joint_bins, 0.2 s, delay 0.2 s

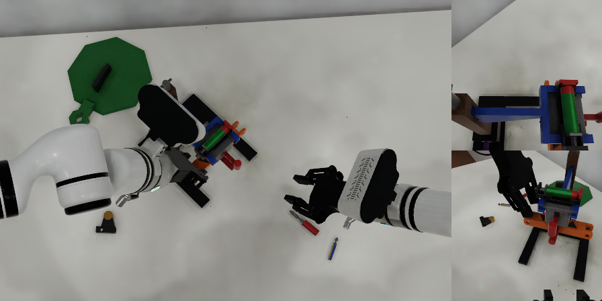R joints 33 54 -164 -109 160 0 -96, 303 -137 159, 34 61 -72, 86 -51 -2, 30. L joints -68 -80 151 96 -67 -49 -34, 358 30 158, 24 -26 -94, -77 -64 -2, 32. Camera 111 -3 1038, 29 -3 -96, -9 -100 0

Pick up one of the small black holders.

126 124 136 153 126 170 117 127 128 128 128 128 128 128 128 128
